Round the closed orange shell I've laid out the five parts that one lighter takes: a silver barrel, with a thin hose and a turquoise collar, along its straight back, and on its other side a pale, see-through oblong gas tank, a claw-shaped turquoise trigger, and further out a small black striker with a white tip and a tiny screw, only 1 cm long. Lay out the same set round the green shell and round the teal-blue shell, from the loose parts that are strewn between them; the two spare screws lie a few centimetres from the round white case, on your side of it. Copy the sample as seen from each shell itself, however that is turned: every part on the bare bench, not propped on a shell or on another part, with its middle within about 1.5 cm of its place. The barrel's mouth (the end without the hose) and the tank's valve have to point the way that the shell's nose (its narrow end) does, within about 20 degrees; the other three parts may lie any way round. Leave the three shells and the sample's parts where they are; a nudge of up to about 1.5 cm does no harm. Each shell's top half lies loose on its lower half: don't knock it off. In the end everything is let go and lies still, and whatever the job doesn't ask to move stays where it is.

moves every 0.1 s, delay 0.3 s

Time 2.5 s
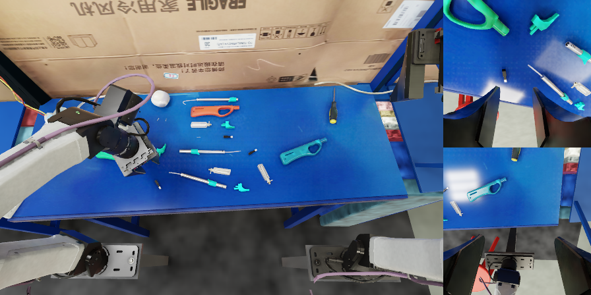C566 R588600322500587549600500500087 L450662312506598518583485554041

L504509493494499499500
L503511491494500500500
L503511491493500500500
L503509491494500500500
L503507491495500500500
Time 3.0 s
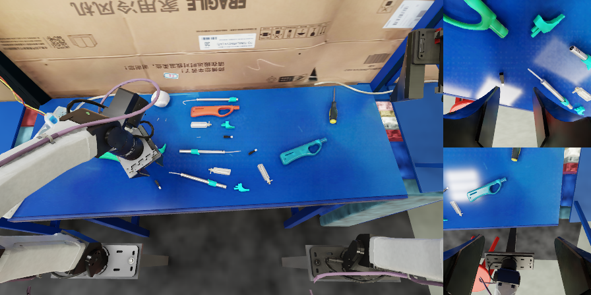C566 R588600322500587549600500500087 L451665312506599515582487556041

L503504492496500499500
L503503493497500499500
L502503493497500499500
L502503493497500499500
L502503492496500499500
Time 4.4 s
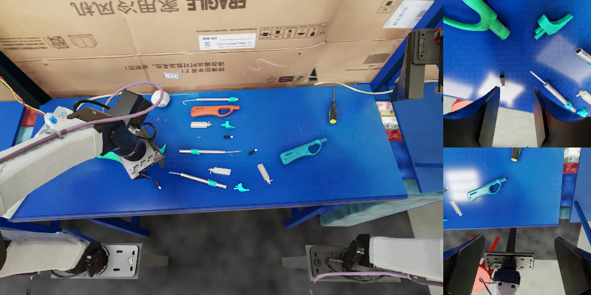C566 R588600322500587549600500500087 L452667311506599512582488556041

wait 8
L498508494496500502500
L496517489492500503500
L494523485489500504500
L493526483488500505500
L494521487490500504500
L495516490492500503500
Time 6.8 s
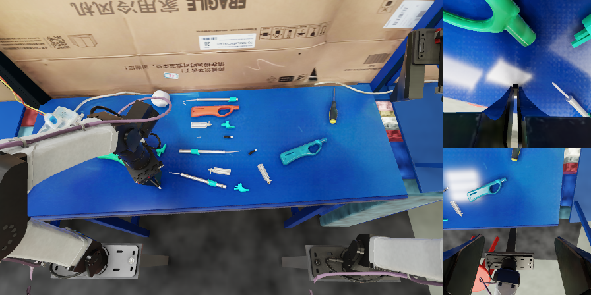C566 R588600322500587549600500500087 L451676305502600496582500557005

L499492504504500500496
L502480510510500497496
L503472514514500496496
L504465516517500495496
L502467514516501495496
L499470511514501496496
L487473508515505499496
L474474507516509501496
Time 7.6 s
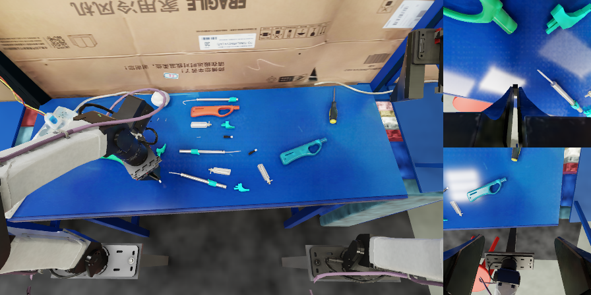C566 R588600322500587549600500500087 L453668309508599510582487556005

L461482502514513506496
L453490500511515510496
L461496498507515510496
L461502495504516511496
L463504495503515511496
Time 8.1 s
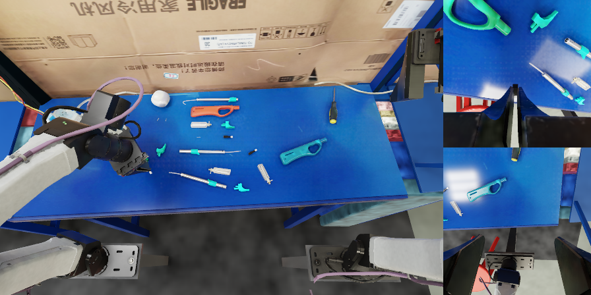C566 R588600322500587549600500500087 L445659311511596526585477547005

L464505495502514511496
L473503497502512509496
L480505497500510507496
L485508496498508506496
L487510495496506505496
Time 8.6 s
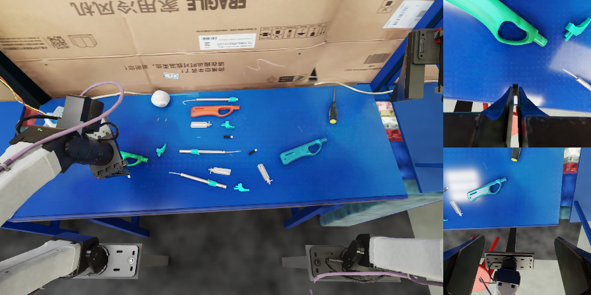C566 R588600322500587549600500500087 L433661310506597525593485534005

L488511495495504504496
L489509496496503504496
L491508497497502503496
L493508496496502503496
L493510496496501503496
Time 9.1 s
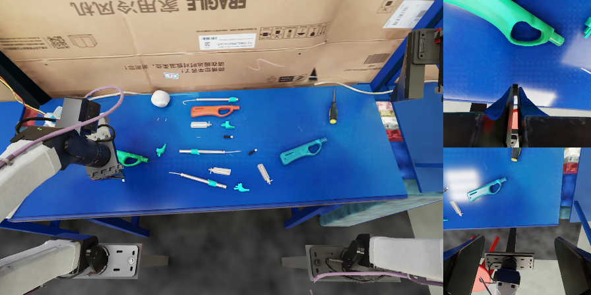C566 R588600322500587549600500500087 L430665308504598520595490529005

L493508497496501503496
L493505498498501502496
L493502500
L493501501
L494501501
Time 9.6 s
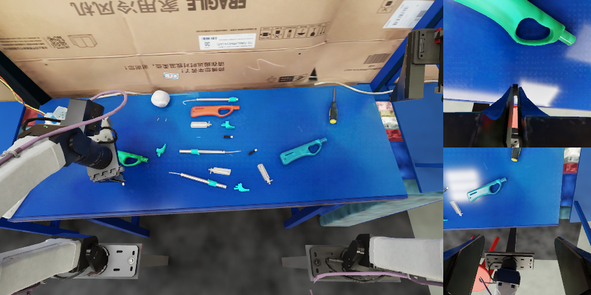C566 R588600322500587549600500500087 L430668306504599514596492528005

L494501501
L494501501
L494501501
L494501501
L494501501
L496501501
L497501500
L498500500
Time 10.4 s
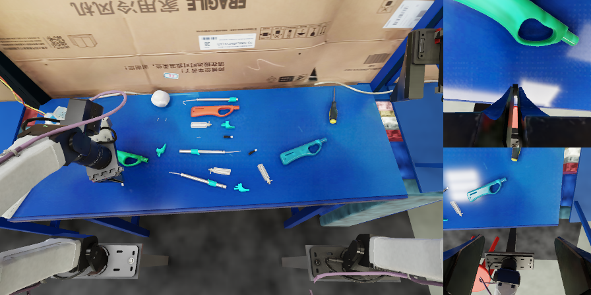C566 R588600322500587549600500500087 L429668307503599514596493528005

L498500501
L498500501
L498500501
L498500501
L498500501
L498500501
L498500501
L498500501
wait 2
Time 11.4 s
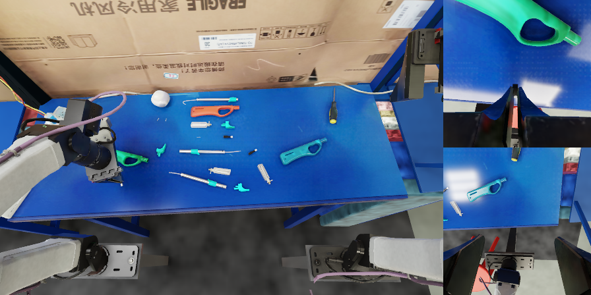C566 R588600322500587549600500500087 L429668306503599514596493528005

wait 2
L500507495495500500496
L500515489490500500496
L500520486487499500496
L500520486487499500496
L500516489489499500496
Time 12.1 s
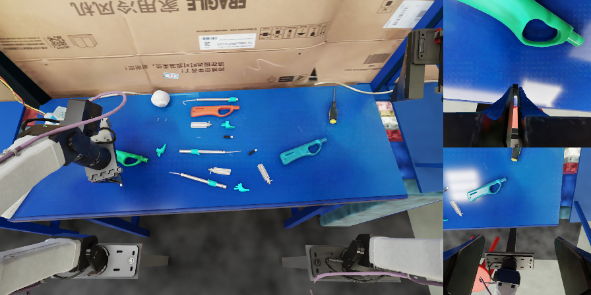C566 R588600322500587549600500500087 L428669305502599511596495528005

L500513491491500500496
L501508494494500500496
L501504497
L501502499499500500514
L501502499499500500512
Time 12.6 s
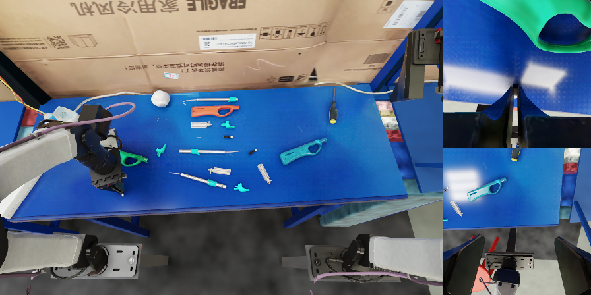C566 R588600322500587549600500500087 L428676301501600496596500528005

L501502499499500500510
L502502499
L502502499
L502502499
L502492506505499499500
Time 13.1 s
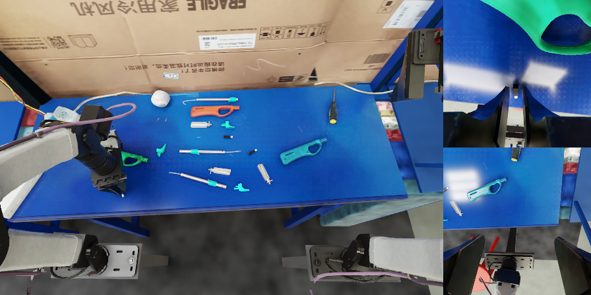C566 R588600322500587549600500500087 L428676301500600495596501528017

L502482514512499499500
L502473519517499498500
L503467522521500498500
L503468520520500498500
L504470518518500498500
L514469526518505499508
L524467534518510499508
L532471541515514500513
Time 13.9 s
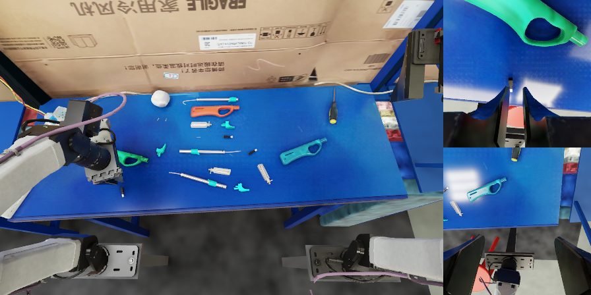C566 R588600322500587549600500500087 L428667307502599517596493528017

L535475548513515501509
L533482547510514501505
L533489545508515502509
L533489545508516502508
L533489545508516502505
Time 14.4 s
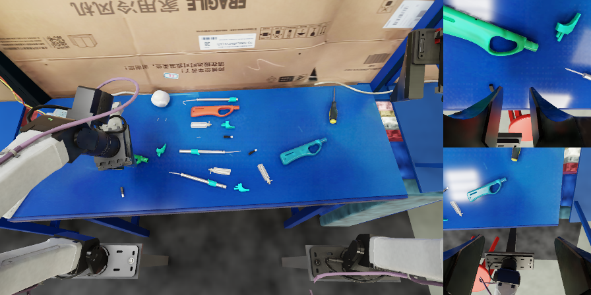C566 R588600322500587549600500500087 L439660317505596526599492510033

L530492541508515502508
L525494535507513501508
L521495529506511501505
L518495526505509501500
L516493523506507500500
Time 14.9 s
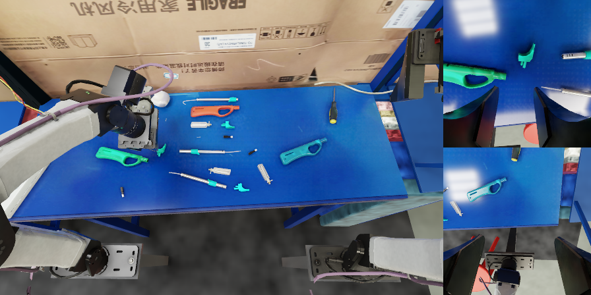C566 R588600322500587549600500500087 L450662328507596526600495492048

L512495518505505500500
L509497514503504500500
L508499513503503500500
L508499513502502500500
L508499512502502500500
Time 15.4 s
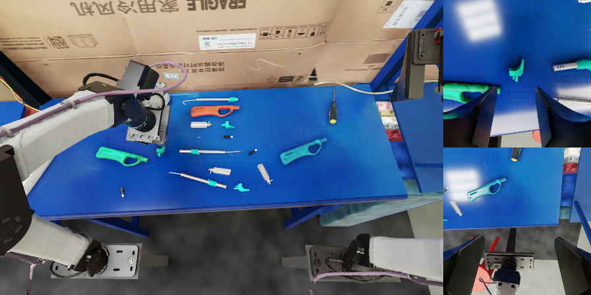C566 R588600322500587549600500500087 L453664331507597525599497485048

L509499512502502500500
L508496511503502499500
L508494511504502499500
L508492512505502499500
L508491512505502498500
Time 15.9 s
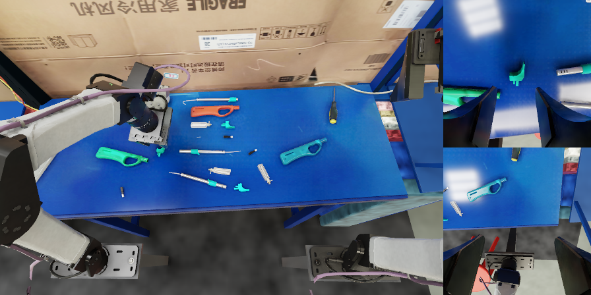C566 R588600322500587549600500500087 L453667332505598521599498484048

L508491512505502498500
L508491512505502498500
L508492512505502498500
L508492511505501498500
L508492510504501499500
L507492509504501499500
L507492509503501499500
L505493508503501499500
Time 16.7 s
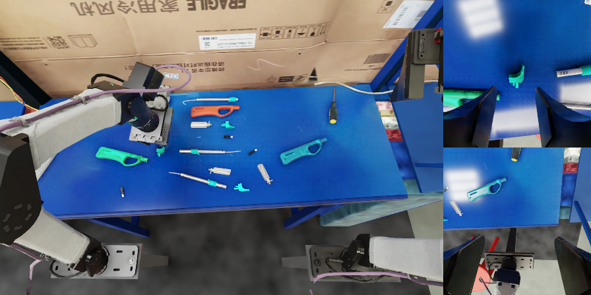C566 R588600322500587549600500500087 L454667332506597522599498483048

L505494508503501499500
L505495507
L505495507
L505495507
L505495507
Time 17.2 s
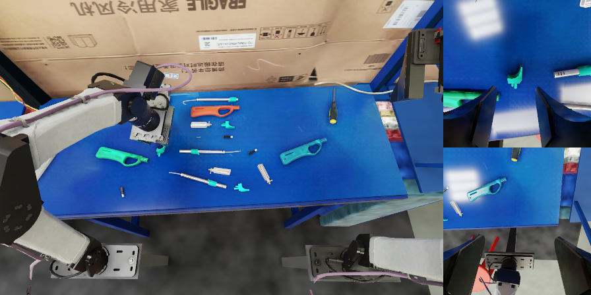C566 R588600322500587549600500500087 L454666333506597523598498483048

L504495507
L504495506
L503497504
L502498503
L502498503
L502498503
L502498503
L502498503
L502498503
L502498502
L502499502
hold
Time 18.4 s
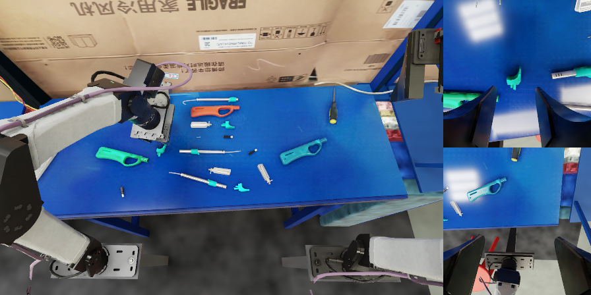C566 R588600322500587549600500500087 L455665334507597525598498482048

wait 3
L498511496496500501507
L497521491493500503507
L496528489490500504500
L495528488490500504500
L495523489492500503500
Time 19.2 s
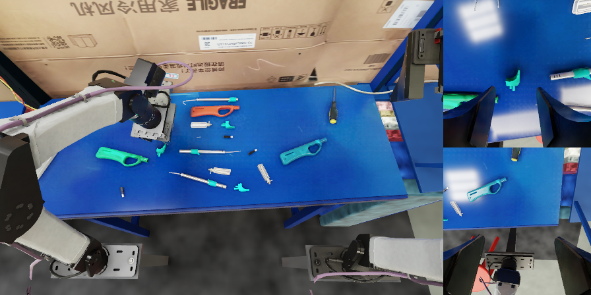C566 R588600322500587549600500500087 L455667334506597523598498482055

L496518490493500503500
L496513492495500502500
L496510492495500502500
L497508492496500501500
L497508492496500501500
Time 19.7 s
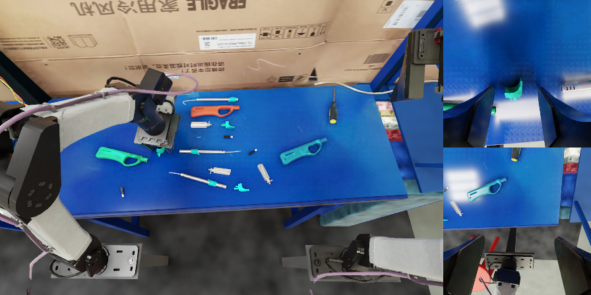C566 R588600322500587549600500500087 L454676332502599514598501482055

L497508492496500501460
L497508492496500501460
L496508492496500501462
L495508490496500502481
L495508490496500502482
